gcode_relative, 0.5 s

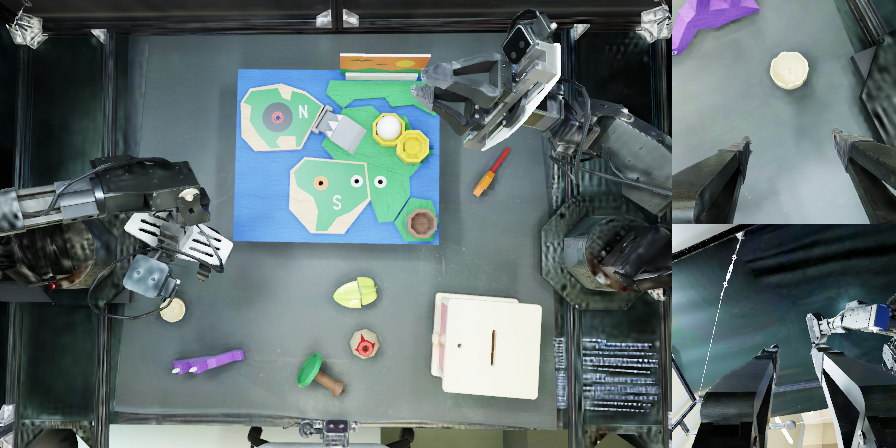R 182 -100 378, 23 96 16, -28 22 -93, 22. L -28 256 106, -56 30 -77, 35 93 10, 56. Camera 6 -14 861, 5 2 -100, 0 -100 -2

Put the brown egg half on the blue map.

T1 G91 G1 X0.0 Y0.0 Z0.0 A0.0 B0.0 C0.0 S21.4
T2 G91 G1 X-14.7 Y9.9 Z-13.5 A0.6 B0.6 C0.2 S57.3
